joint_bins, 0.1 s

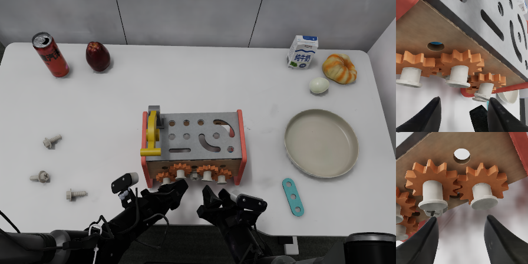R joints 89 100 -22 76 -55 21, 183 -61 97, 81 33 -48, -1 -82 -57, 39. L joints -76 84 -21 -58 -38 -35, 181 31 137, 64 -56 -52, 12 -60 79, 40. Camera -2 -5 851, 41 -1 -91, 3 -100 3

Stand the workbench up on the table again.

128 128 126 131 128 126 98 128 128 128 128 128 128 102
